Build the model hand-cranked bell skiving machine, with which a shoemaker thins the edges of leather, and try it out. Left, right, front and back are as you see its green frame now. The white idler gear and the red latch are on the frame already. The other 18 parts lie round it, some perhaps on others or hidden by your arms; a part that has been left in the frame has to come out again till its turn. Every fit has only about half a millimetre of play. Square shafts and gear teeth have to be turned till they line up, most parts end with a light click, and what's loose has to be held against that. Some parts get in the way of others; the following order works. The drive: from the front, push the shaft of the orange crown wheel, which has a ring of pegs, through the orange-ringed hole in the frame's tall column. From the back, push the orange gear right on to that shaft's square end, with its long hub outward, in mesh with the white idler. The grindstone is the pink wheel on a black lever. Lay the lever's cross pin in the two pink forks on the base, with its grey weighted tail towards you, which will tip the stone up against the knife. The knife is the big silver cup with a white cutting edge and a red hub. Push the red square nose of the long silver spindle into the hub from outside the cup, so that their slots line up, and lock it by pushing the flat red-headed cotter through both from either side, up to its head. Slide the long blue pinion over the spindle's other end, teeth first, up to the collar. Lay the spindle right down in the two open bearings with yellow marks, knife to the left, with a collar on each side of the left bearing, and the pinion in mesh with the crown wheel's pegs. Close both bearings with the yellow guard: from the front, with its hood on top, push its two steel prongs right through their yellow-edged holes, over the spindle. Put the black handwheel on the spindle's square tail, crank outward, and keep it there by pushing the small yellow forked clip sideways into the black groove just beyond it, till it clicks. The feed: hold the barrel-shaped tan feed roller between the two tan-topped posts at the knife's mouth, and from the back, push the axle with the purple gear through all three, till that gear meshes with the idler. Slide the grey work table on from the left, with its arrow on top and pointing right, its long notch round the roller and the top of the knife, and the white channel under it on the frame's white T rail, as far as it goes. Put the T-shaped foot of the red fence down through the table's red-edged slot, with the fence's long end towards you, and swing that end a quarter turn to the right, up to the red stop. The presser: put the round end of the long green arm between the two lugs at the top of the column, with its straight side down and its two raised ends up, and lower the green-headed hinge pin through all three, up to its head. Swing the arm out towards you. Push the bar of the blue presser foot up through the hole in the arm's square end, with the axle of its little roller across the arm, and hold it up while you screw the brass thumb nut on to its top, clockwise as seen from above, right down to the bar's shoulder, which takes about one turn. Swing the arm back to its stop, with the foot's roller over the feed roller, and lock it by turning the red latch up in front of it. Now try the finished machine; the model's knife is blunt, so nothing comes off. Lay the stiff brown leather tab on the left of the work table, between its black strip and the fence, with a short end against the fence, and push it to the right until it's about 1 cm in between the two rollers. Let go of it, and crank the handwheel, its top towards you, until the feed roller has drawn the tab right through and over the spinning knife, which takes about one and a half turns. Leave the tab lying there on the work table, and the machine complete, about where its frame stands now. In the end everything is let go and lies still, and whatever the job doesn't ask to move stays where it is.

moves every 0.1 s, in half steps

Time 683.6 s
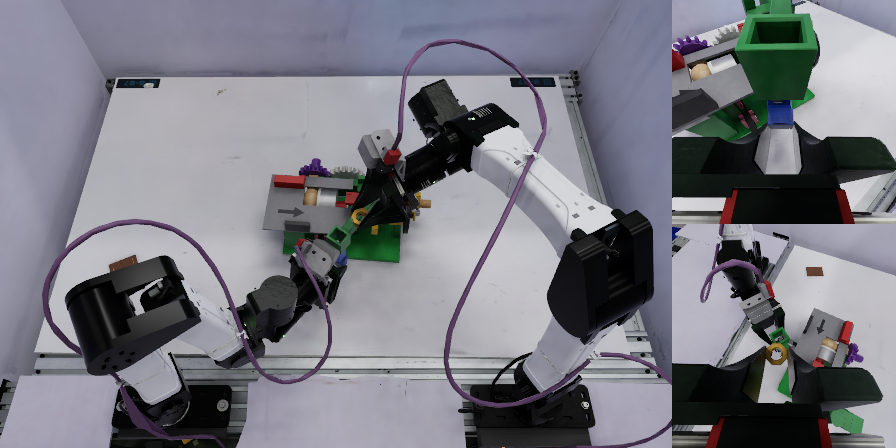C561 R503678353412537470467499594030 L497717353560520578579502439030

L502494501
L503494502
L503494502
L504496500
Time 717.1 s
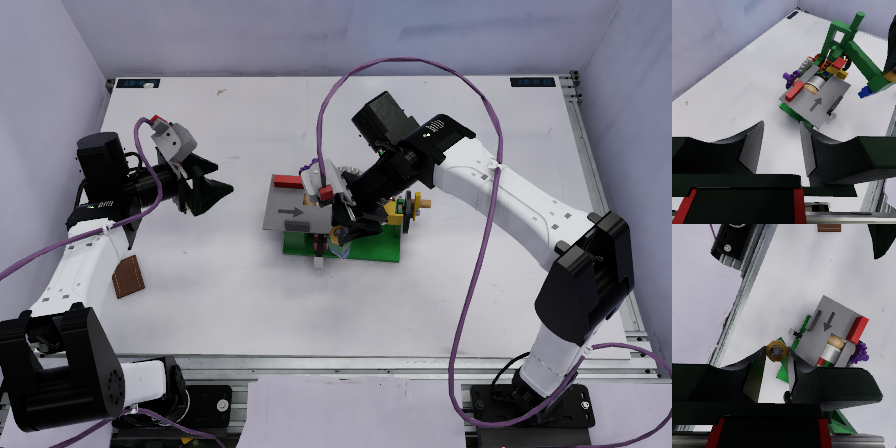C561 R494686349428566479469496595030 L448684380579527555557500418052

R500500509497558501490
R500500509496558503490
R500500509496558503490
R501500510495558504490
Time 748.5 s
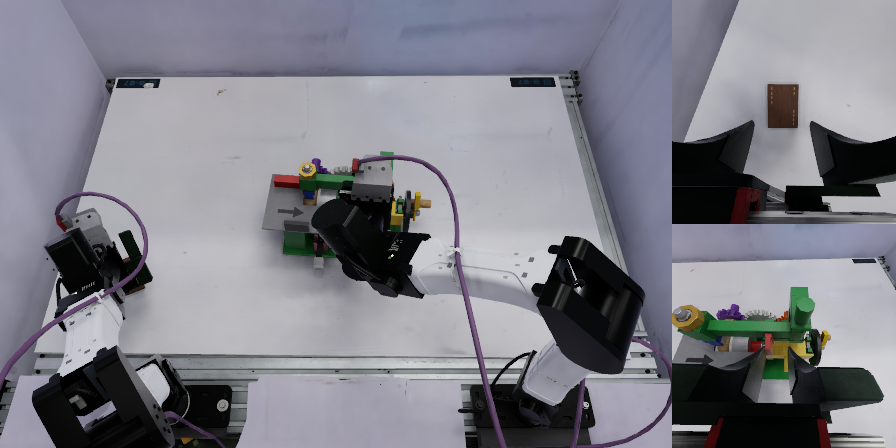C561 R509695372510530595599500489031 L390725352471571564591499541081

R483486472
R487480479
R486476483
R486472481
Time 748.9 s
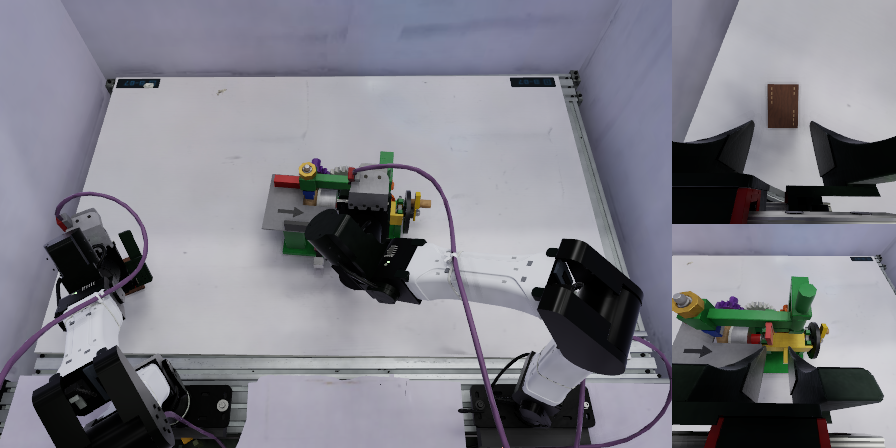C561 R509695369511531594599498489031 L390725352471571564591499541081

R482470479503498506500
R485468478503500506500
R487468479503500506500
R486468483504500505500
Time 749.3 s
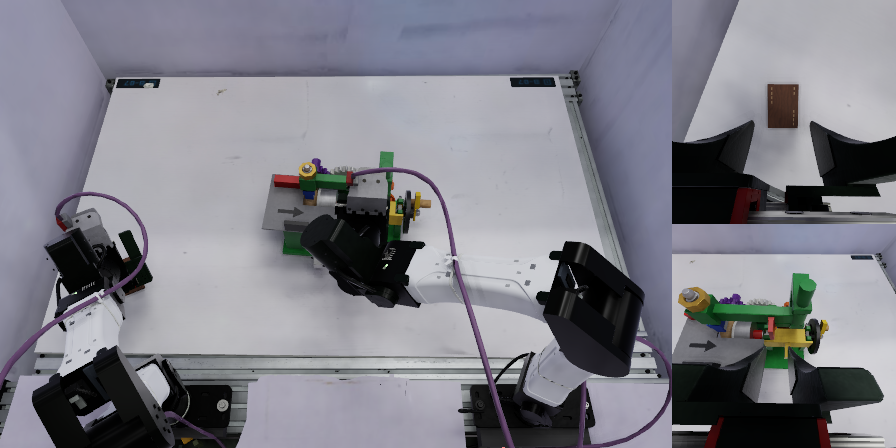C561 R508694366511532594599498489031 L390725352471571564591499541081

R488474489504500505500
R491476492504500505500
R489476496504500505500
R487474495506500506500
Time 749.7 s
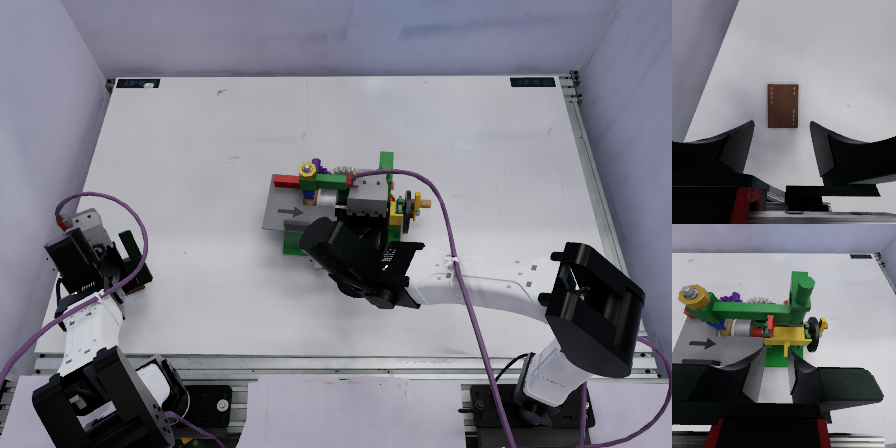C561 R508694365512532594599498489031 L390725352471571564591499541081

R487474495506498506500
R488476498506498506500
R492484498
R495490502
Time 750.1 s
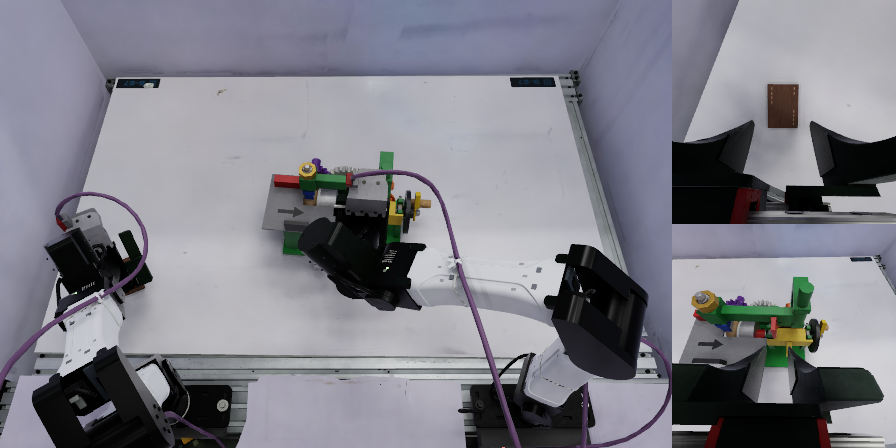C561 R507692365511530595599500489031 L390725352471571564591499541081

R495496502
R495498502
hold
hold
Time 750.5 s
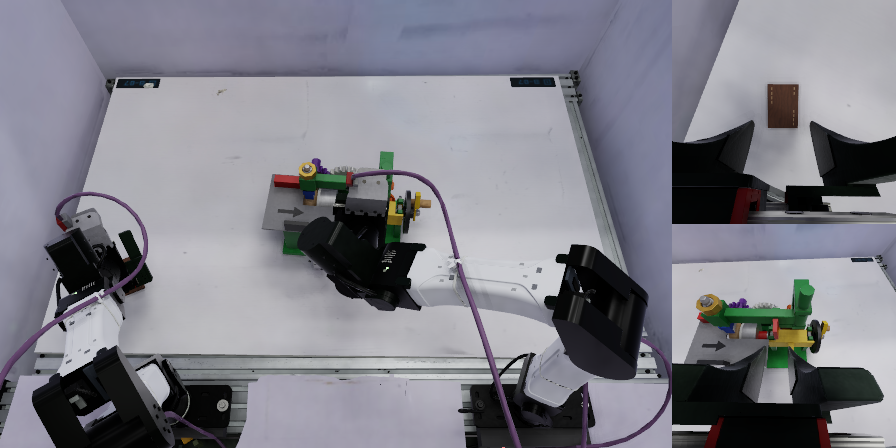C561 R506691365510529595599502489031 L390725352471571564591499541081

hold
hold
R500504500
hold
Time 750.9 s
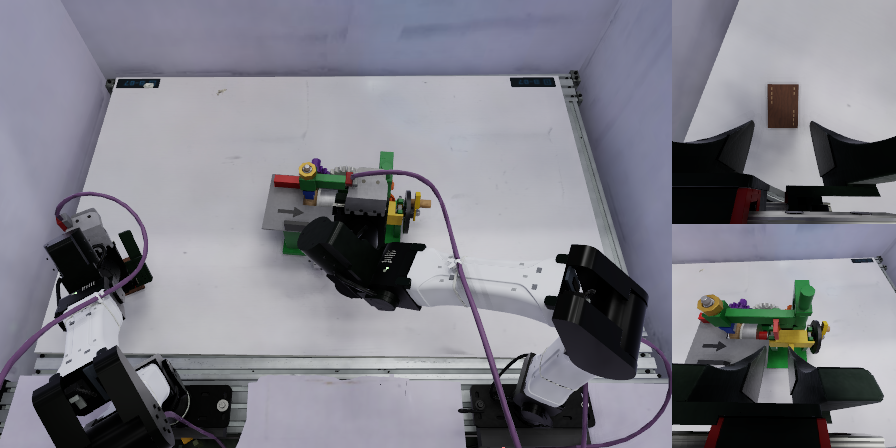C561 R506691365510529595599501489031 L390725352471571564591499541081

hold
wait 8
L504510497498500499500
L509520496497500498500
L509522496
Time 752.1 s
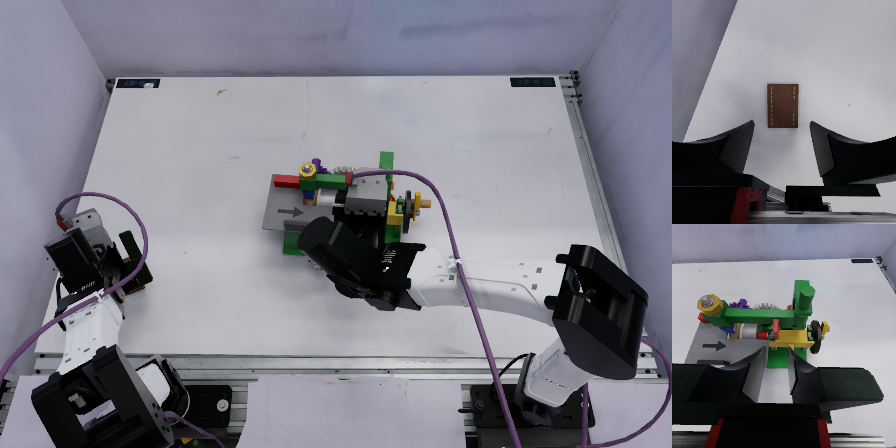C561 R506691365510529595599501489031 L390726352472572564591499541081

L507520495
L506518494
L505516491
L506518490
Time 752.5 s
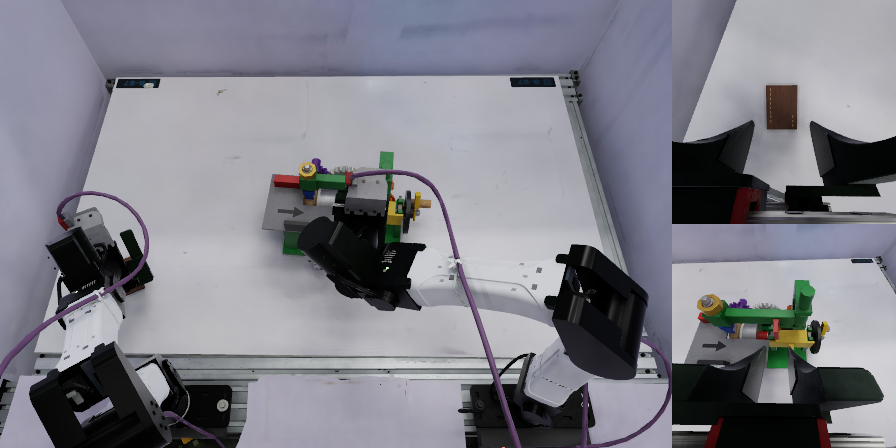C561 R506691365510529595599501489031 L390726352472571564591499541081

L506520490
L502526497
L497530505498498499500
L490530513
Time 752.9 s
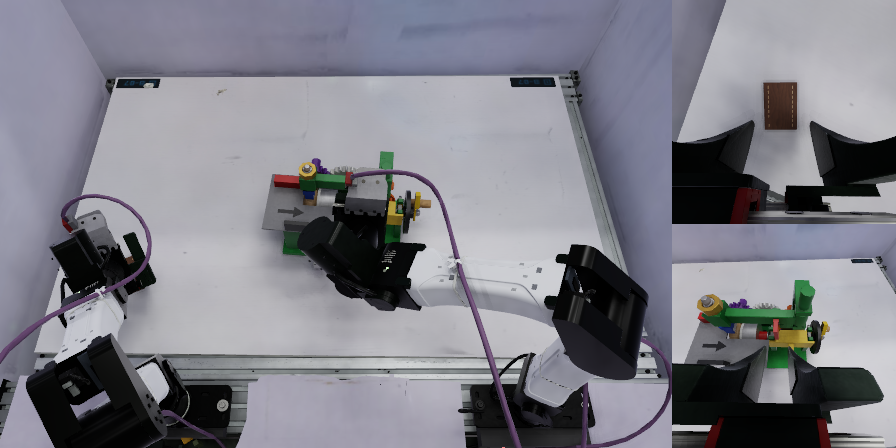C561 R506691365510529595599501489031 L390729352473573563592499540081

L488522516503498502500
L488516516507498504500
L489510515507498504500
L492510514505498503500
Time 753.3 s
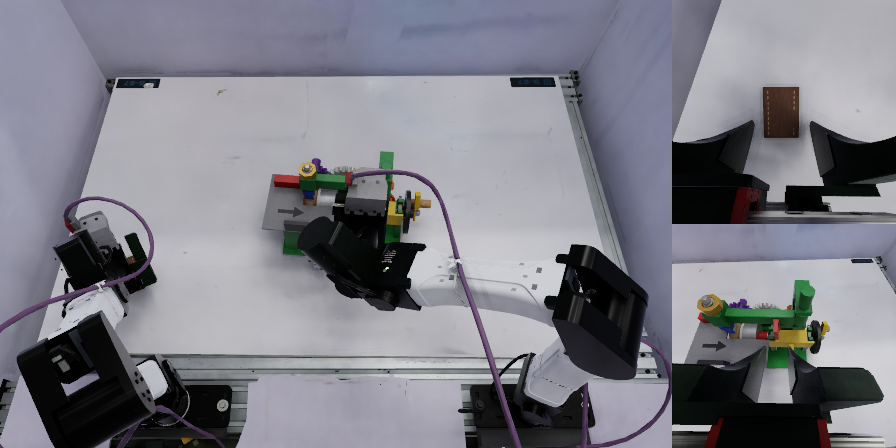C561 R506691365510529595599501489031 L389733354473572564592499540081

L493512512
L494516510
L496514507
L498510503
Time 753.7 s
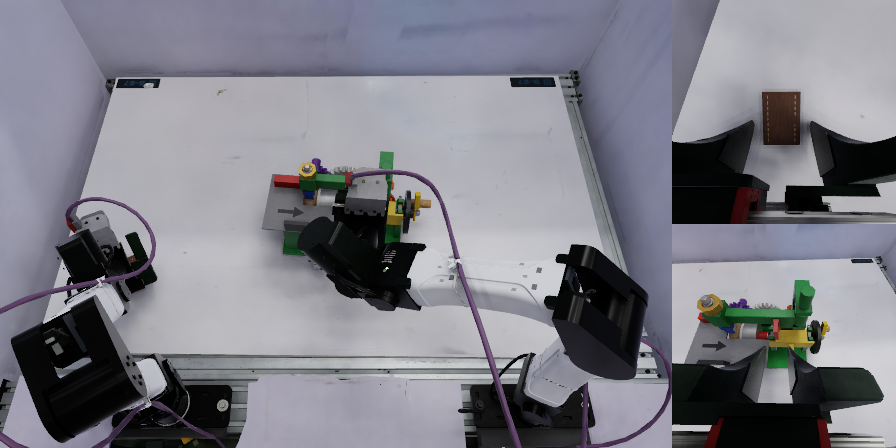C561 R506691365510529595599501489031 L388735356472572564592500540081

hold
hold
hold
L502504497
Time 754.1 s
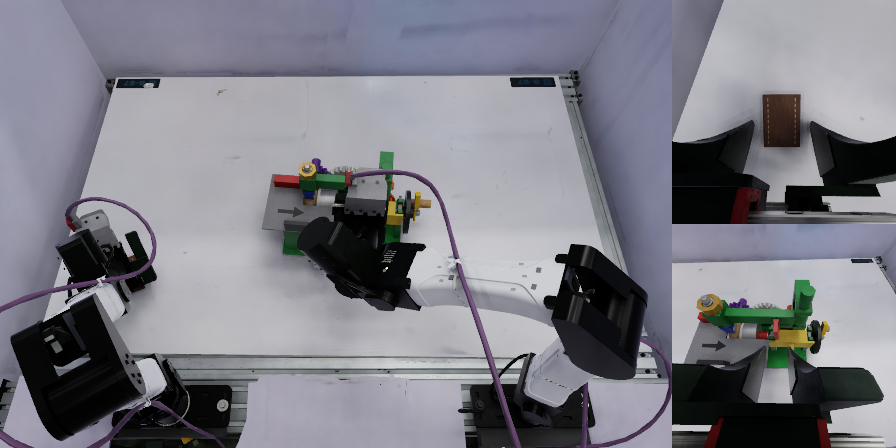C561 R506691365510529595599501489031 L388734356472571565592500540081

L503504495
L502502497501498498460
L501502498501500498460
L500500500500500500460
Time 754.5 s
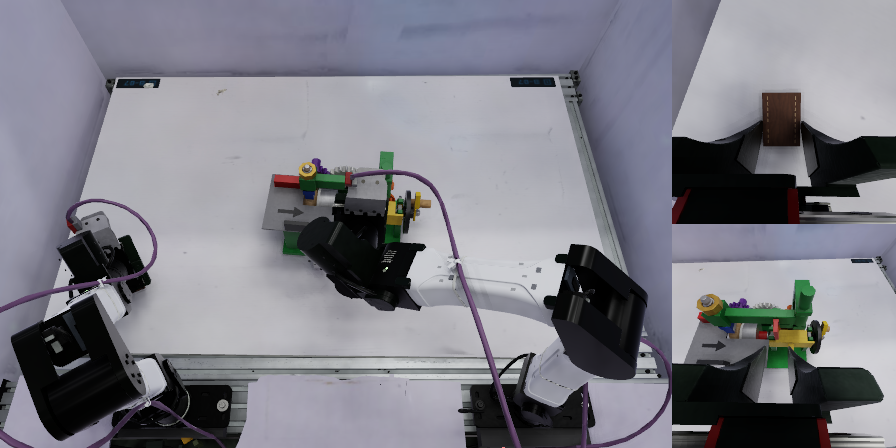C561 R506691365510529595599501489031 L388735356471571565591499541055

L498500499500500500460
L498500499500500500460
L498500499500500500460
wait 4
R498490492 L500490500
R494480485497500498500 L500482500
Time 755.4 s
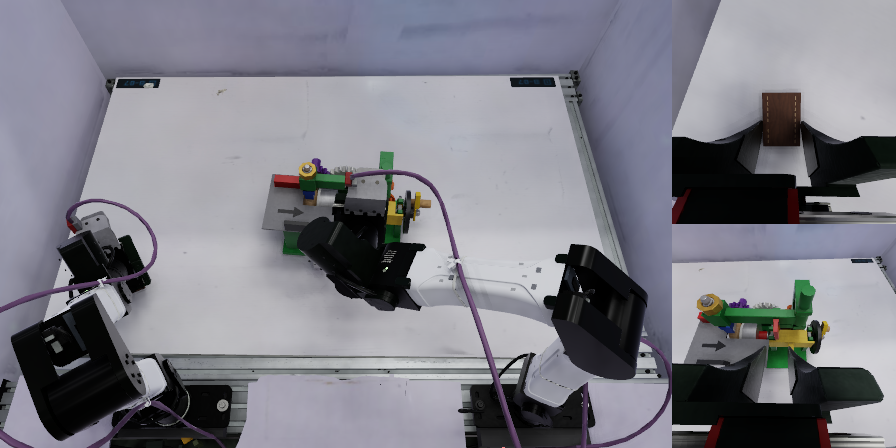C561 R506691365510530595599500489031 L388735356472571565591499541055

R490458481492496493500 L509458512500504500490
R486434481487494490500 L516438525500506500490
R492436493481492485500 L527424545500510500490
R504452505475490479500 L540424559498512499490
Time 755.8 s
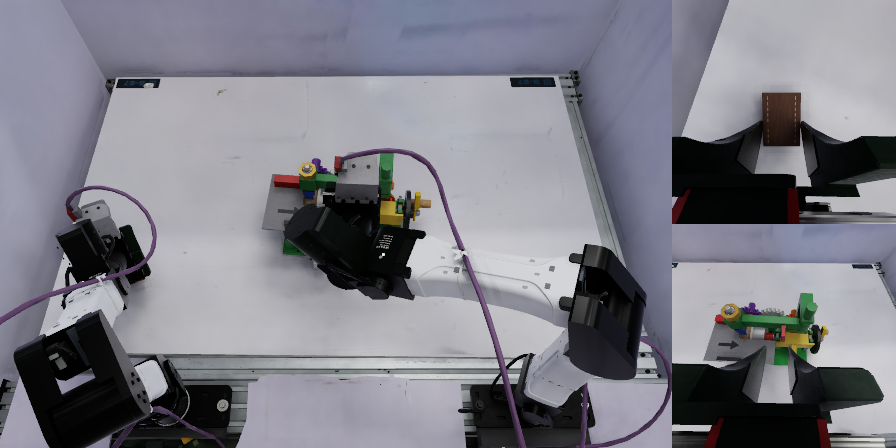C561 R502680364507533594600499493031 L391727360474570567593500537055

R512476511472488473500 L549436555495512497490
R519490515471484470500 L556446547493510496490
R521490521471482470500 L556450543493508496490
R518484521472480473500 L559452542493508496490
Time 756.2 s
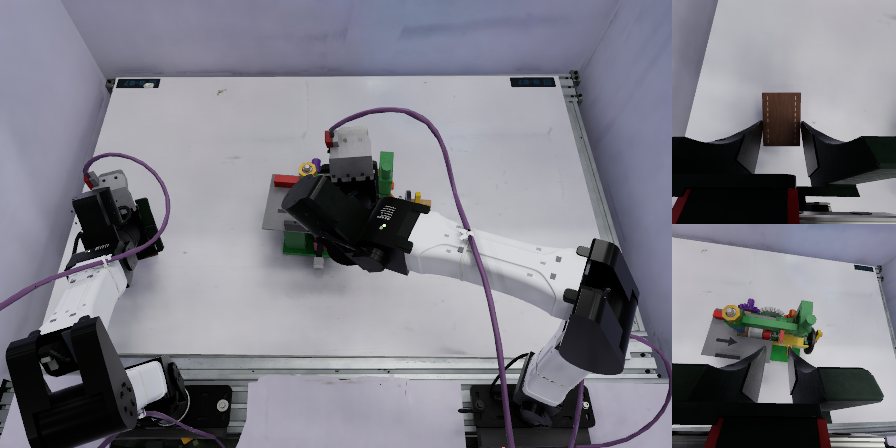C561 R503677367505544590599489500031 L400719369481570568596499528055

R513486514478482478500 L541464530495504497490
R513486514478480478500 L543462526494504499490
R515486513478478478500 L550460526494504499490
R516478520476476477500 L566450534496508500490
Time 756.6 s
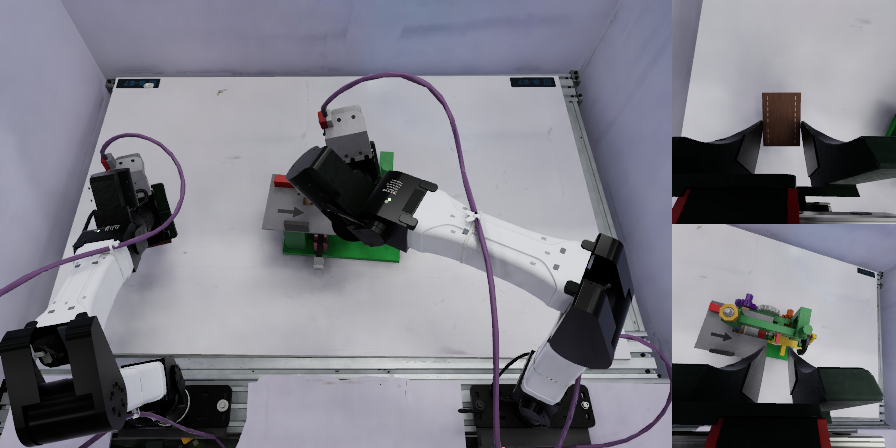C561 R504674370502552585598482509031 L409714374485572568597499523055

R515480518482482483500 L549456527498506499490
R516480516481480485500 L548460520498504499490
R517484514479476484500 L553462516496504500490
R519478520478474483500 L568454522497508501490
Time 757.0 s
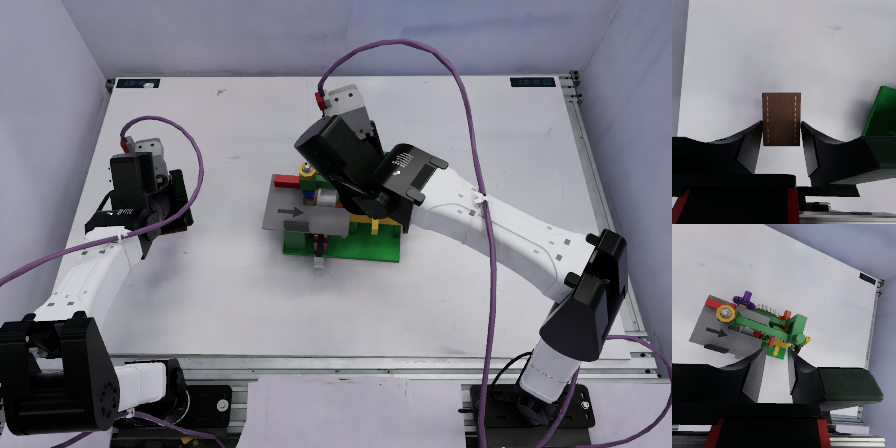C561 R506671373498559581595477519031 L418709377489572568599499517055

R516480516485478487500 L556458522500508500490
R518480513485476487500 L553462516500504500490
R519482511482472487500 L556466511497504501490
R522474517482470487500 L573460513497506501490
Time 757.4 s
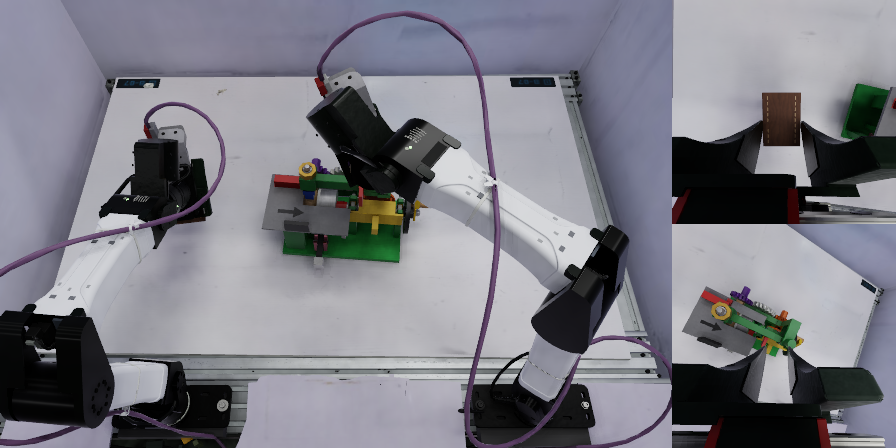C561 R508668376493565575592474530031 L428705380493572569599499510055

R519476515487476490500 L559464513500506500490
R519482511485474489500 L556466506500504500490
R517488507484470491500 L556468502499504502490
R520486513483466490500 L574464503501508503490
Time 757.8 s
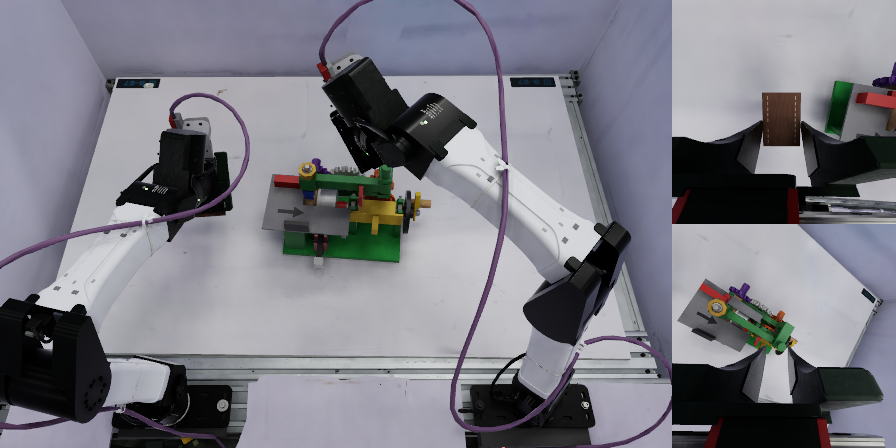C561 R511666379488570570587473542031 L439701381498572569600499504055

R521488512488474493500 L563466506502506501490
R518488508487470495506 L559468501502504501490
R516492504489466496506 L559468497502502501490
R520490509486464497505 L575464494502506501490
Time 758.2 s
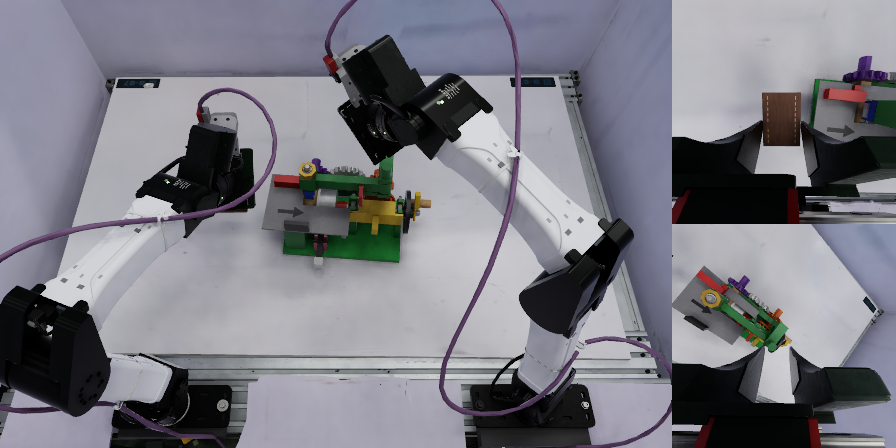C561 R514665382482575563581474553036 L450698381502572570600499497055

R517490510490472497500 L562468496502506501490
R516490509491468500500 L558470494502504501490
R515496506491464500500 L559474489503504502490
R517498507490462501500 L565474486503504502490
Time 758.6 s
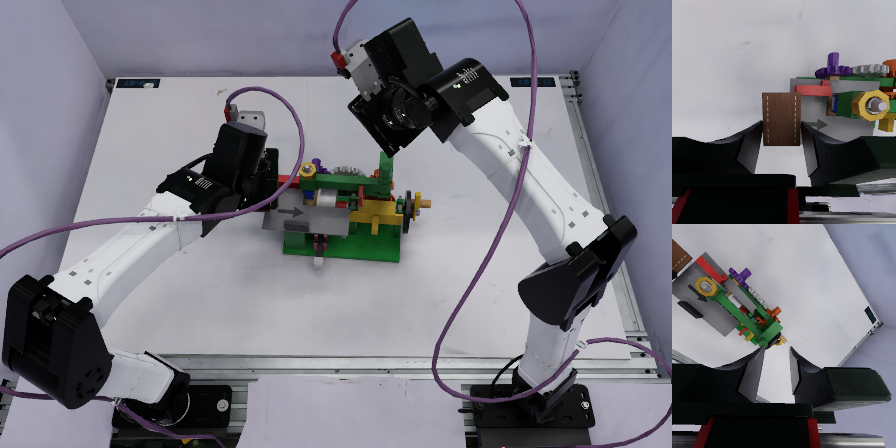C561 R518665384475579557573476564036 L462696379507571570600499491055

R523500515491456504500 L562484487504506500490
R524504518490450506500 L545496493
R523514515490442510506 L521506500
R522520517492438514506 L511510504
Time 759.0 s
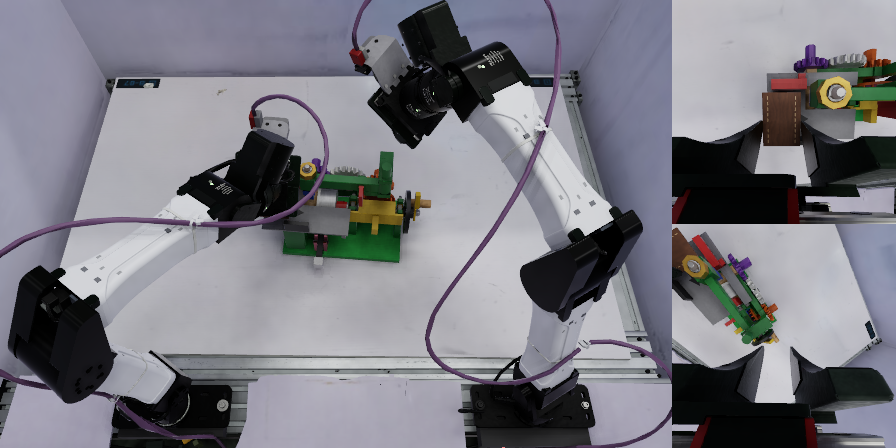C561 R524667389465581547561481577039 L469697376509571569599499487055

R519530511495436518506 L503504506
R516540509495436520500 L499502506
R513556505497436526500 L500502504
R511556509504438534500
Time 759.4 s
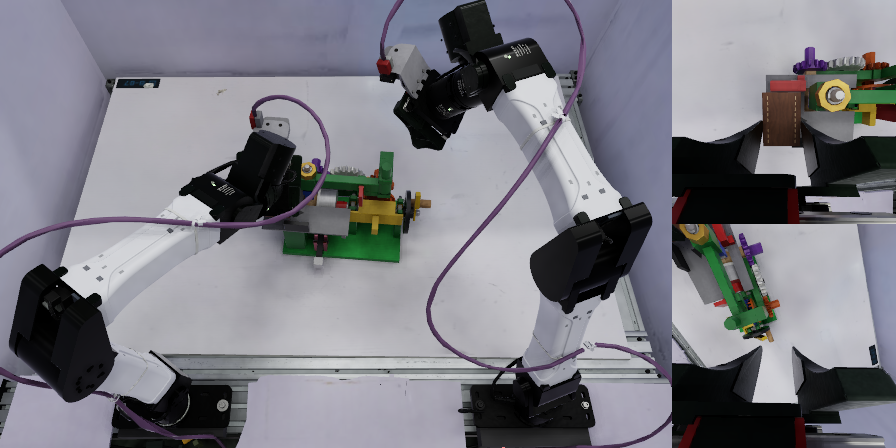C561 R531675391450580532542490590043 L469697377509570570599499488055

R513564505510442540500
R513562501514444545500
R498524499518456538500
R496508495526460544500
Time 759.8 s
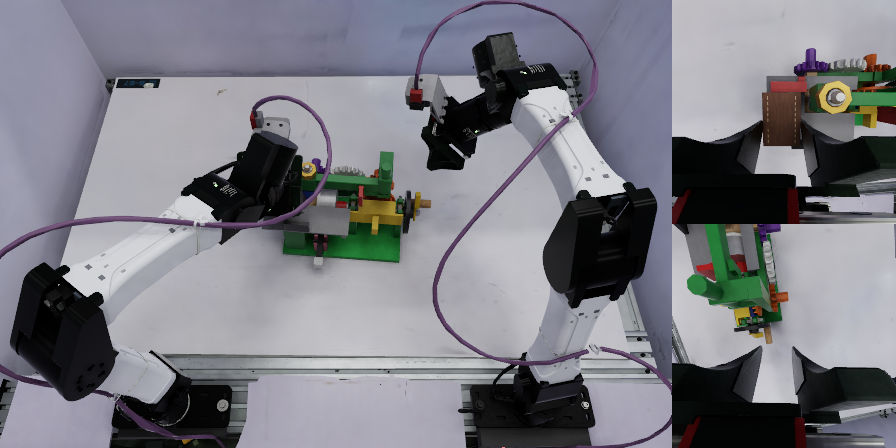C561 R537689391435573519525497597043 L469697377508570571599499490055

R498508492530462549500
R511530476530464553500
R524530474533468555500
R521516475543474558500
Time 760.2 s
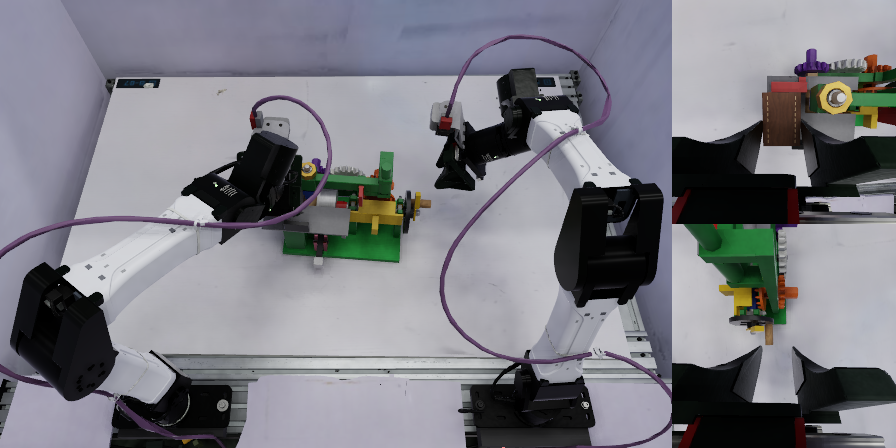C561 R542702387421559514515498599043 L469697377507570571599500490055

R511502472549476560500
R499480481546480549500
R493478487541484541500
R491476492538488535500
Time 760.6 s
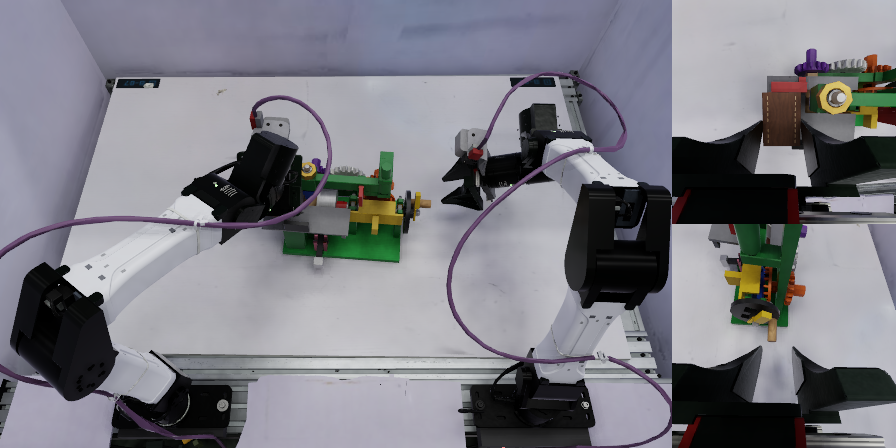C561 R545708384411542516511487599043 L469697377507570571599500490055

R493490484531490531500
R498494483524494527500
R499486490523494524500
R495484493518494521500
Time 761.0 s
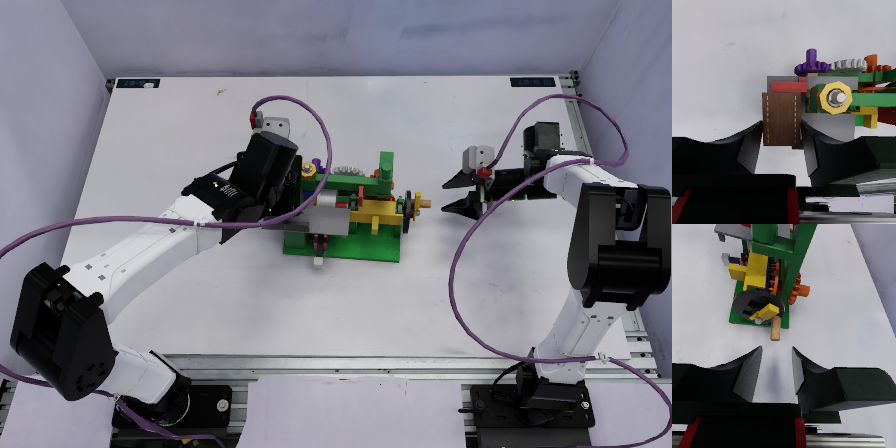C561 R546712383408535517511479597043 L469697377507570571599500490055

R495486493514494519500
R494492490509496517500
R493500487505496516500
R494504485503498515500
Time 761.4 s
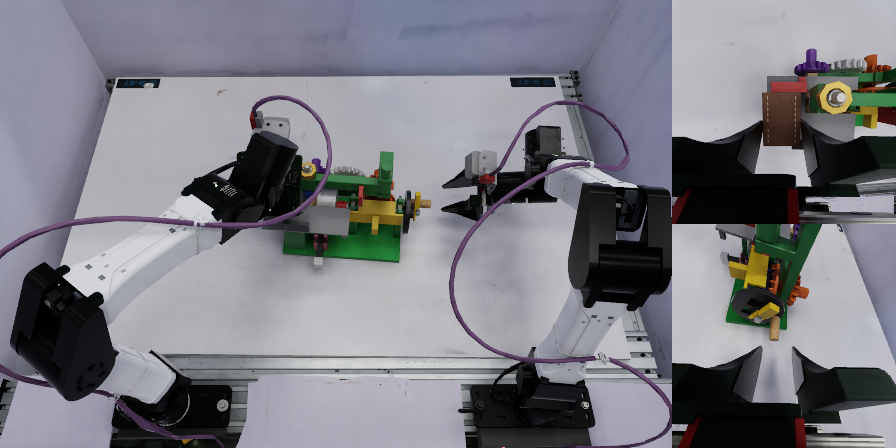C561 R546713383407532518510475596043 L469697377507570571599500490055

R493504487503498515500
R495498488501498514500
R494492490501498514500
R496488491498498515500
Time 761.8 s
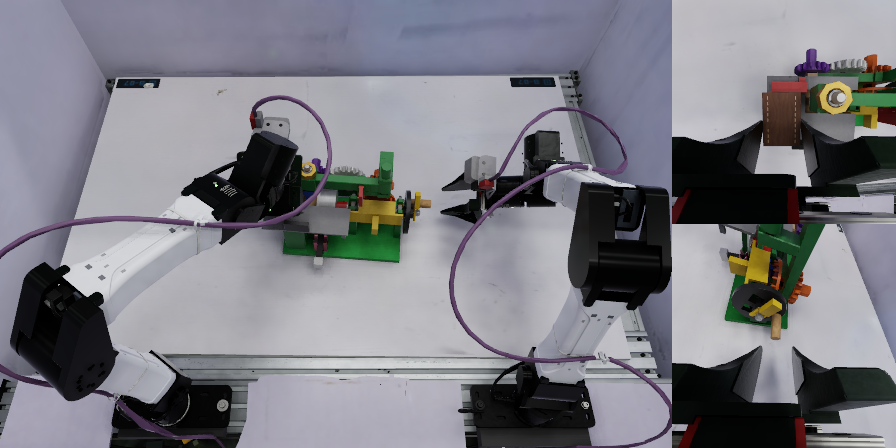C561 R546714383407532519510473596043 L469697377507570571599500490055

R494488490498498515500
R495488488498498515500
R493488487497496514500
R495490488498498512500
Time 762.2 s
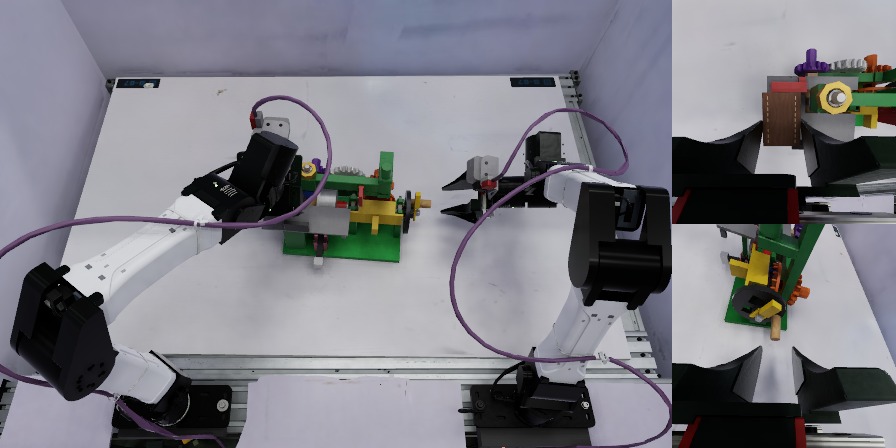C561 R546714382406529519511473596043 L469697377507570571599500490055

R494492490497498510500
R495494493497498505500
R496496495
R499496497
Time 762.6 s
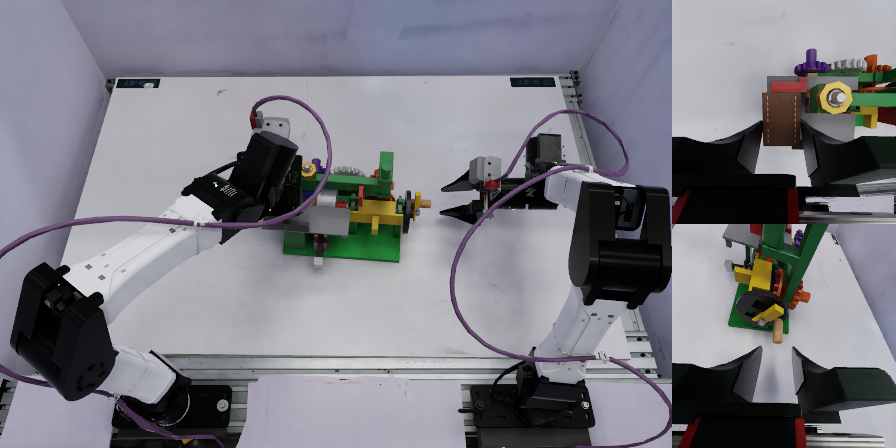C561 R545713381405526517511475596043 L469697377507570571599500490055

hold
hold
hold
R500498504
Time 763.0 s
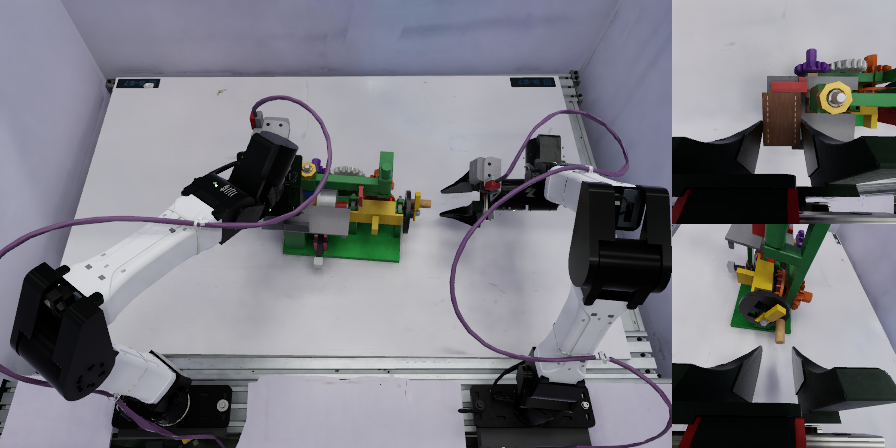C561 R545713380405526517511476597043 L469697377507570571599500490055

R502498505
R502498505
R502498505
R502498505
R502498505
R500498504
hold
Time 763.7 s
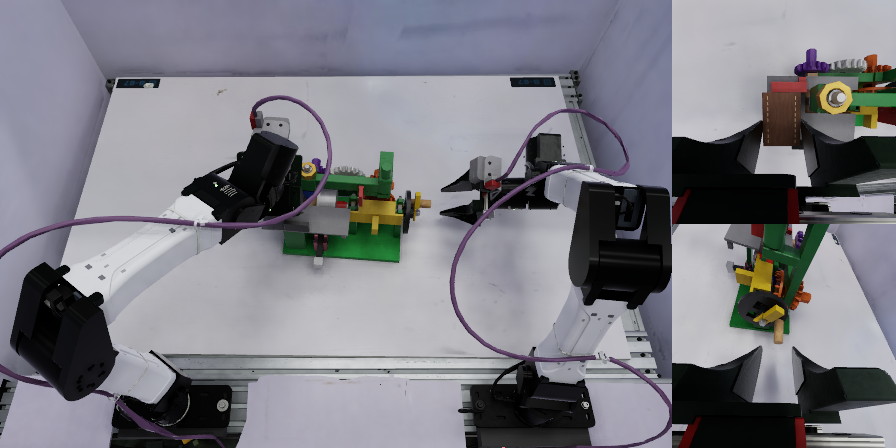C561 R545713381405526517511475596043 L469697377507570571599500490055

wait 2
L501506498
L502510497
L504516497498502499490
L504510500
L504502505
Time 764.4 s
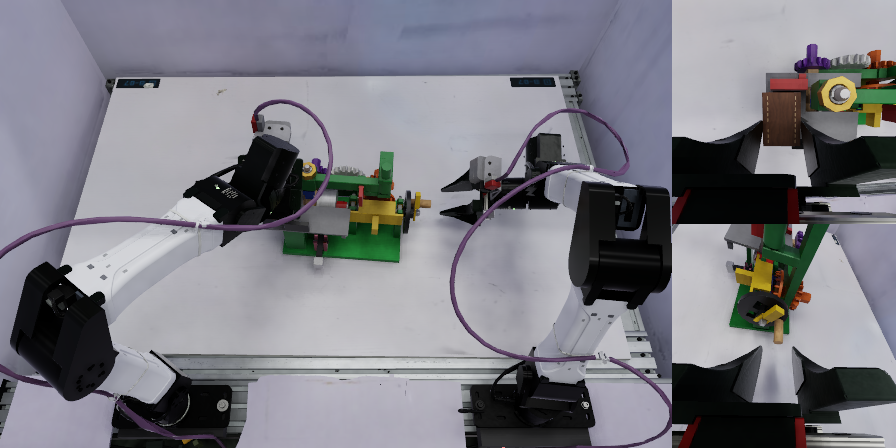C561 R545713381405526517511475596043 L469699377508571570599500489055

L503502502
hold
hold
hold
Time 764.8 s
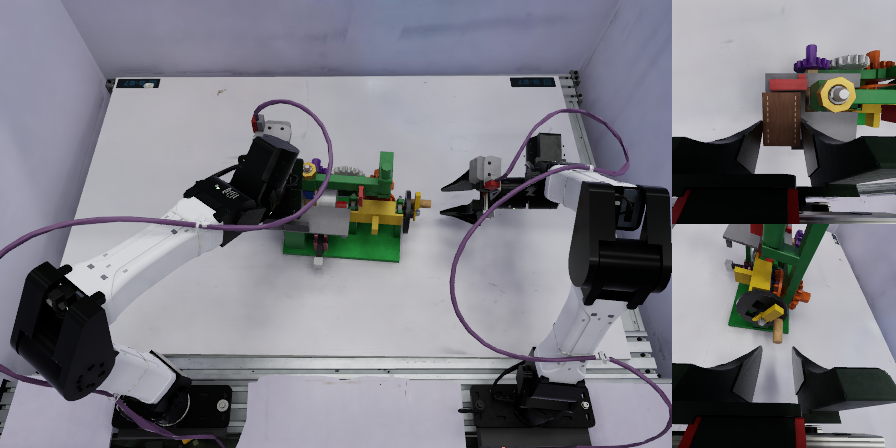C561 R545713381405526517511474596043 L470699377508570571599500489055

L503506504
L503508504501500498490
L503514504
L504514505
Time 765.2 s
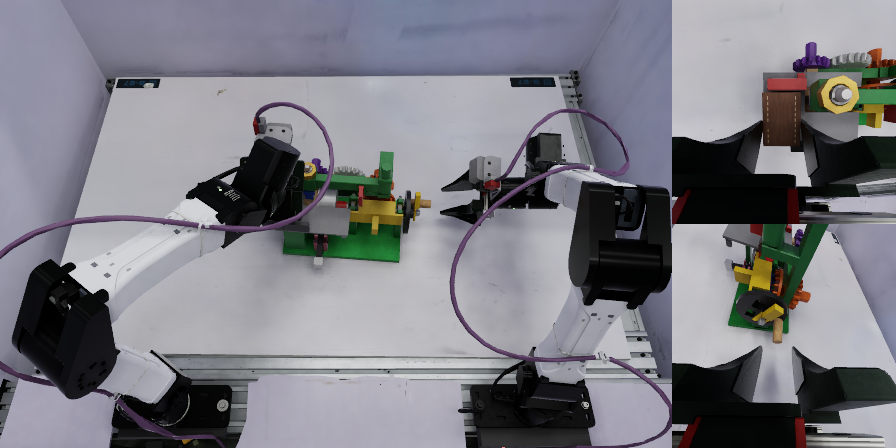C561 R545713381405526517511474596043 L470701377508571570599499489055

L504512505
L507512504
L510510503
L511506504
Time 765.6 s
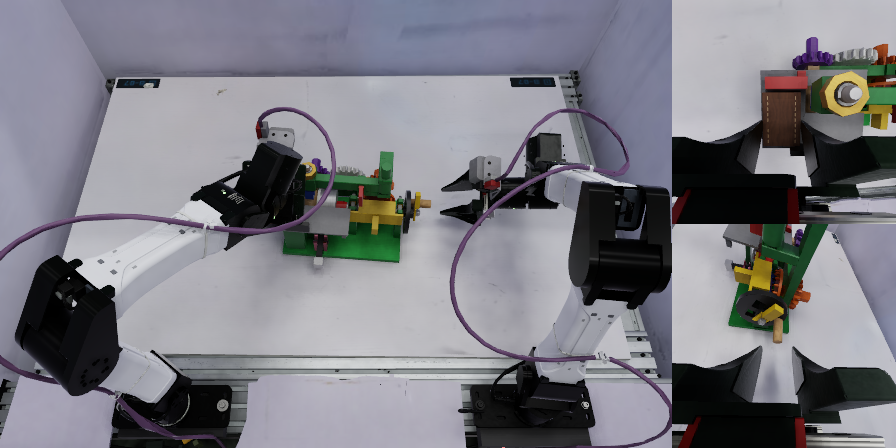C561 R545713381405526517511475596043 L471704377508571570599500488055

L511502504
L510500503
L510498503
L510498503
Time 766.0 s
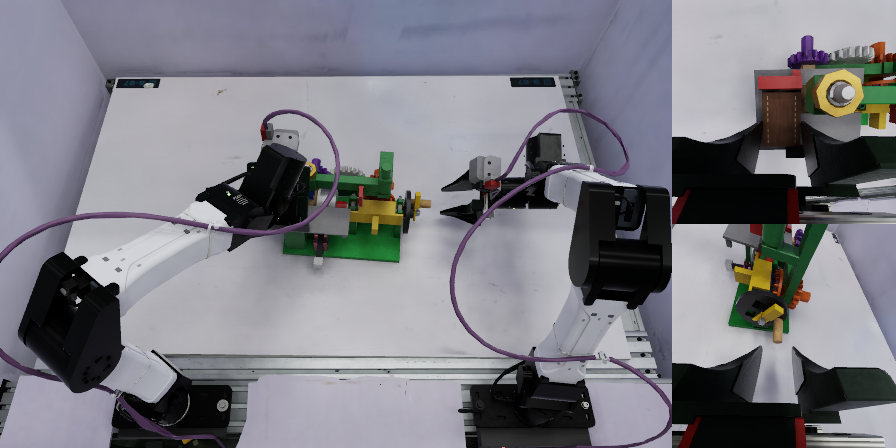C561 R545713381405526517511475596043 L472704377509571570599499487055

L507498504
L506496506504496497490
L506496506503494499490
L504496505503494499490
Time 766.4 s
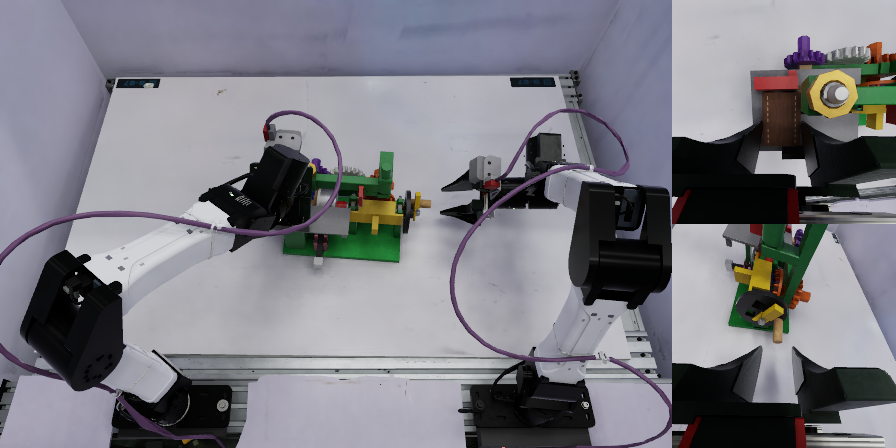C561 R545713381405526517511475596043 L473705377510571570599499487055

L503494504503494499490
L503494504
L503496504
L503496504
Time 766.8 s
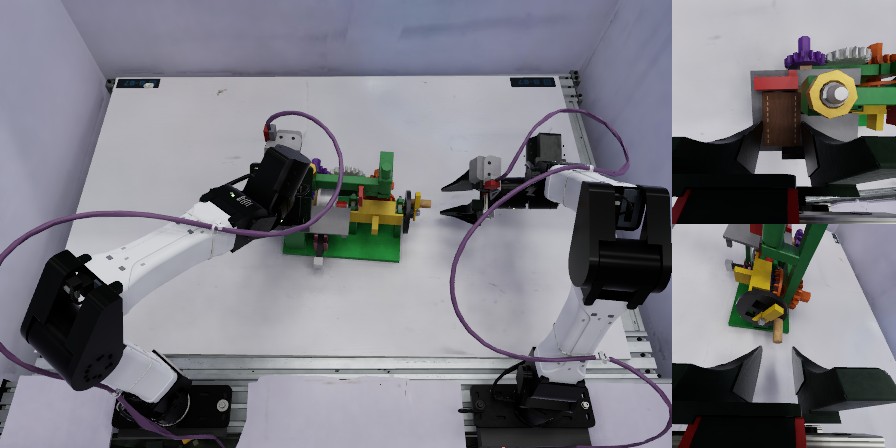C561 R545713381405526517511475596043 L473705377509570570599499488055

L504496505
L507496504
L510496503
L511496501
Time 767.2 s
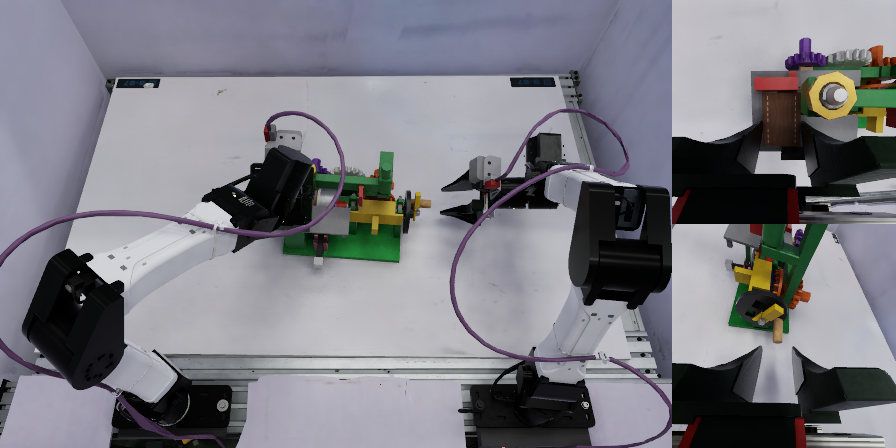C561 R545713381405526517511475596043 L474705377508570571599500490055

L512496502
L513496501
L513496501
L514496499
